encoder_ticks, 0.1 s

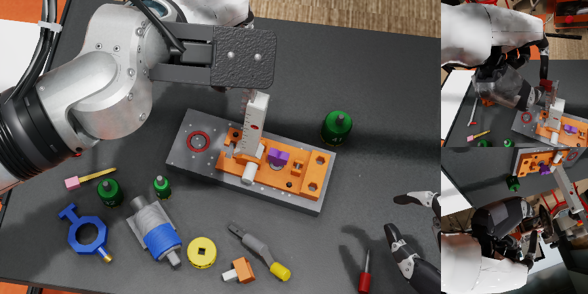R joints 12 -68 13 8 -14 -44 -43, 283 -187 219, 56 71 -42, 64 -6 76, 27, tips 11 84 183, 0 126 182, -11 82 116, -28 85 117, -46 87 119. L joints -100 38 -69 15 -17 50 -35, 412 -10 255, -3 -35 -94, -99 15 -2, 8, tips 6 -89 181, -4 -116 177, -16 -84 118, -33 -83 117, -51 -87 118. Camera 93 -33 765, 40 6 -91, 14 -99 0
2188,1272,2197,2142,1884,1552,1557,27,11,84,183,0,126,182,-11,82,116,-28,85,117,-46,87,119,911,2480,1265,2217,1850,2612,1652,8,6,-89,181,-4,-116,177,-16,-84,118,-33,-83,117,-51,-87,118

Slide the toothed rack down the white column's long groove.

2188,1272,2197,2142,1884,1552,1557,34,11,84,182,0,126,182,-11,82,116,-28,85,117,-46,87,119,946,2480,1265,2200,1853,2608,1686,0,6,-89,181,-4,-116,177,-16,-84,118,-33,-83,117,-51,-87,118
